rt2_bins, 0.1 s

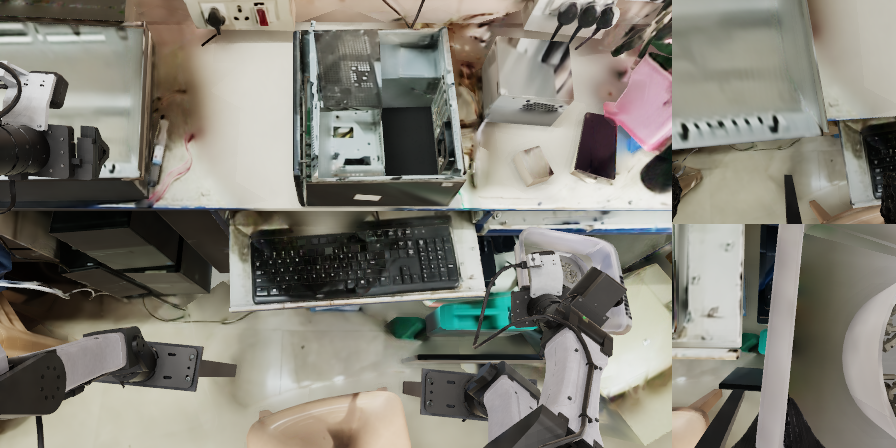R 196 -393 121, 46 0 -89, 16 -98 8, 5. L 277 358 411, 47 0 -88, 1 -100 1, 94. Camera 6 -36 1009, 31 2 -95, 9 -100 1

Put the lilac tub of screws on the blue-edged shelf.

0 130 124 118 128 128 128 255 128 128 128 128 128 128 0
